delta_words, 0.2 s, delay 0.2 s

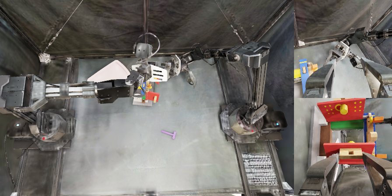R 69 763 412, -85 8 -52, -10 -99 0, 42. L 71 598 374, 57 44 69, 81 -44 -39, 50. Camera 869, 1 94 35, 100 -1 0

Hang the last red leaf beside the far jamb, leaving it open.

R left 5 down 9 away 1 tipleft 6 close 42 L right 0 tipaway 0 open 1
